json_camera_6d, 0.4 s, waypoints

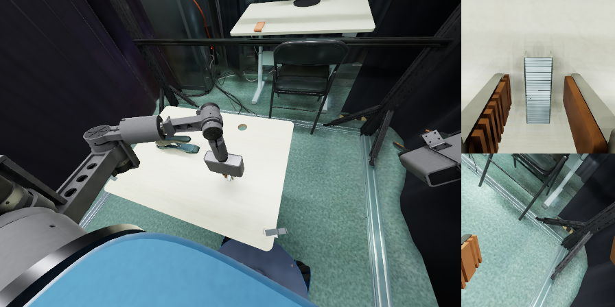R 531 -40 455, 20 -48 86, 77 -46 -44, 68. L -6 98 672, 15 55 82, 95 16 -28, 26. Base. Head 27 60. Camera 624, -15 -54 -83
{"right": {"position": [0.531, -0.040, 0.455], "rotation": [-0.604, -0.748, -0.275, 0.771, -0.462, -0.437], "gripper": 0.068}, "left": {"position": [-0.006, 0.098, 0.672], "rotation": [0.280, -0.823, 0.494, 0.948, 0.157, -0.277], "gripper": 0.026}, "base": [0.000, 0.000, 0.000], "head": [0.468, 1.047]}

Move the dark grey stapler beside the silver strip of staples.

{"right": {"position": [0.531, -0.040, 0.455], "rotation": [-0.605, -0.748, -0.274, 0.771, -0.464, -0.436], "gripper": 0.068}, "left": {"position": [-0.010, 0.074, 0.637], "rotation": [0.286, -0.824, 0.489, 0.946, 0.162, -0.280], "gripper": 0.068}, "base": [0.000, 0.000, 0.000], "head": [0.468, 1.046]}
